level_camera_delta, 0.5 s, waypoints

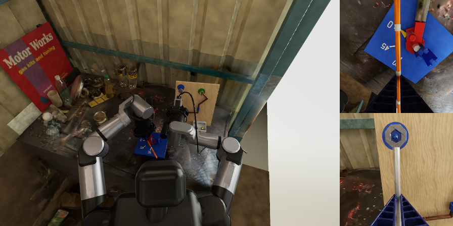R 62 826 746, 11 21 97, 99 0 -12, 9. L -133 906 539, 0 100 0, 87 0 48, 7. Camera 1040, 0 78 63, 100 0 0

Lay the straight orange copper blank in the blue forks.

R501504512500500500491 L500500500500500500493
